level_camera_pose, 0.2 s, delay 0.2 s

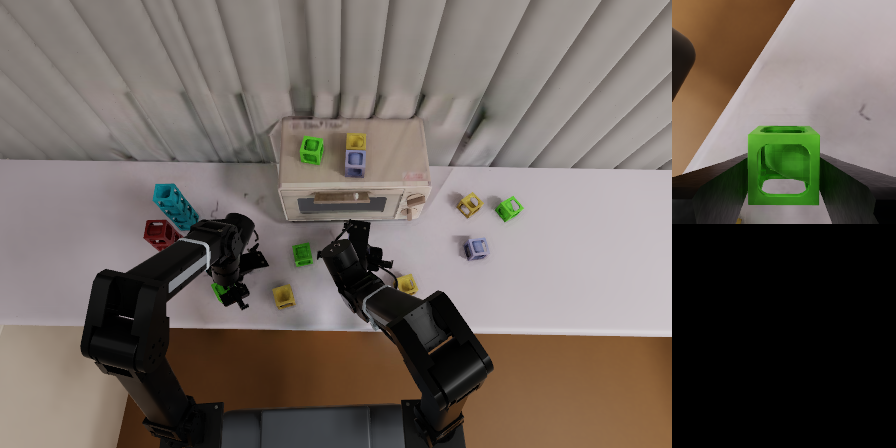R 51 868 333, 9 66 74, -99 -3 15, 45. L -261 887 226, -22 97 -14, -54 0 84, 44. Camera 960, 0 91 41, 100 0 0
R513717333509566574401497515045 L435722307478597486446500584044

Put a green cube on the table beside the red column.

R514726334513562577402499518025 L435721306478597486446500584025
